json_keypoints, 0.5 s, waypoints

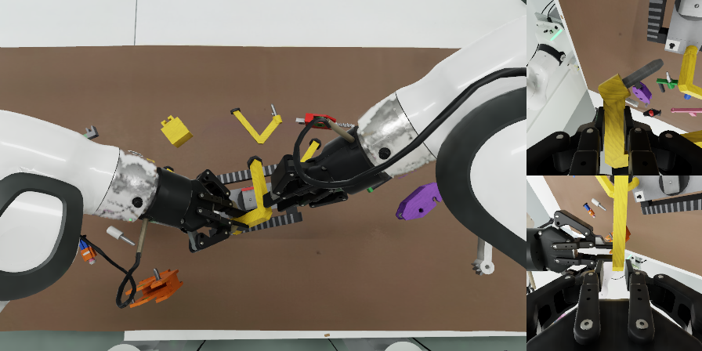R 470 -23 326, -36 68 -64, -24 -73 -64, 29. L 439 38 278, -27 -73 -63, 91 2 -41, 20. Camera 462 0 748, 11 0 -99, 0 -100 0
{"right": {"points": [512.6, -104.5, 403.0, 475.8, -4.9, 342.1, 464.0, -40.6, 310.6]}, "left": {"points": [471.3, 125.1, 354.4, 457.4, 38.5, 270.1, 420.9, 37.6, 286.6]}}

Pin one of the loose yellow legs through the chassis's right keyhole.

{"right": {"points": [493.7, -77.6, 371.1, 457.8, 22.4, 310.1, 445.6, -13.2, 278.7]}, "left": {"points": [473.6, 126.3, 354.2, 451.5, 40.4, 272.7, 433.0, 39.6, 281.1]}}
